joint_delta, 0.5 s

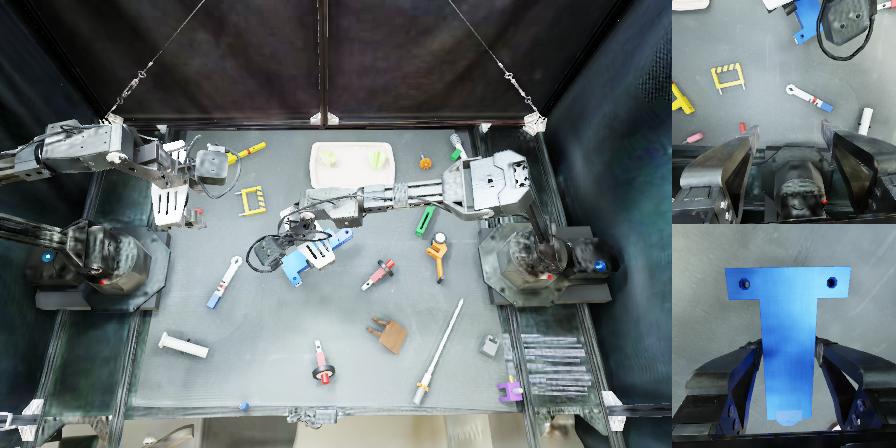R joints -4 31 -14 5 68 -37, 16 36 74, -7 6 -100, 85 53 -3, 44. L joints 8 -32 25 0 80 4, 41 231 266, 4 -28 -96, -100 -8 -2, 61. Camera -319 -5 974, 41 -2 -91, -2 -100 2

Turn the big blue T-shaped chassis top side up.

R432454572675453364456 L385471578616358270500
